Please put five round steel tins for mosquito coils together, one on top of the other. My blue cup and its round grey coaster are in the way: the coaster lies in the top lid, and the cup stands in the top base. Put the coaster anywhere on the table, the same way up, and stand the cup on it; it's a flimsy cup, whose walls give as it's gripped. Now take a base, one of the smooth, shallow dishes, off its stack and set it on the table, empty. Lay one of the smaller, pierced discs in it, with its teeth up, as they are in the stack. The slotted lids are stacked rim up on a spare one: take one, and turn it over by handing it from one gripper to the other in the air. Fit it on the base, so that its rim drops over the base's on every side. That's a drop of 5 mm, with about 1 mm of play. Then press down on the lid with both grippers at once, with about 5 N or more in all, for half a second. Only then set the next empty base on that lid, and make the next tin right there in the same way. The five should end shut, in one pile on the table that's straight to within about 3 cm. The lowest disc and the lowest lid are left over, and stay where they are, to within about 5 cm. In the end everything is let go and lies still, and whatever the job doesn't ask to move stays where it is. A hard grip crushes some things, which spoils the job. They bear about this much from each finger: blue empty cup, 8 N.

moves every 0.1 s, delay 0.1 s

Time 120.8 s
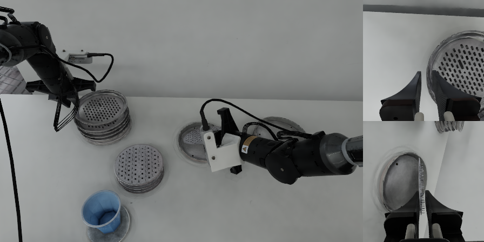C545 R521609341455554571472416546010 L423604363497597526600501509017

R499499503 L501508501
R500499501 L501507501
L501506501
L501504501
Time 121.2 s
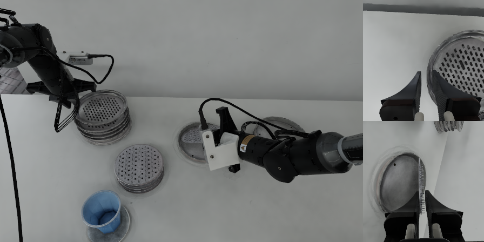C545 R520609341455554571472416546010 L423606364497597525600501509017

L501502501
hold
hold
hold
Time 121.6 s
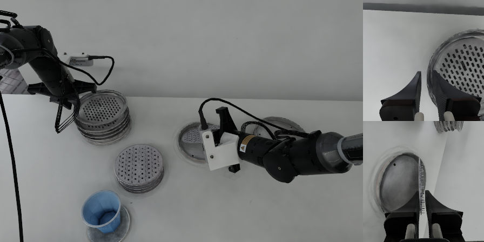C545 R520609341455554571472416546010 L423606364497597525600501509017

R501500500501500500540 L501499500501500500483
R501500500501500500540 L501499500501500500483
R501500500500500500540 L500499500500500500495
R501501499500500500537
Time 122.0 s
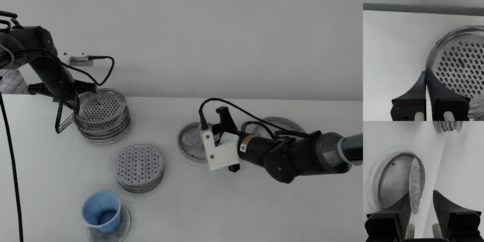C545 R520608341455553572472415545052 L423606364497597526600501509002

R501501499499500500523
R500501499499500500510
hold
hold
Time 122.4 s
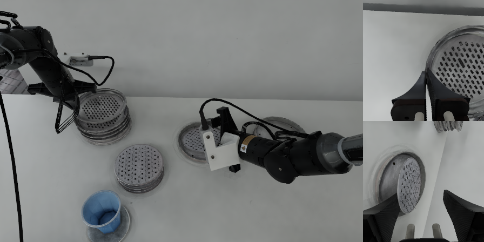C545 R521608341455553572472415545075 L423606364497597526600501509002

hold
R499501501497500498500
R498502503495500496500
R497503504493500495500 L500492500
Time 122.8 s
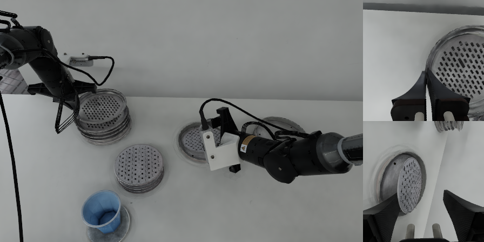C545 R521609341456556571471417547075 L423606364497597525600501509002

R496501505493500495500 L500485500
R504500490495500496500 L515483499501503498499
R513499476496500498500 L529483497502506496499
R518498467 L537483497502508494499
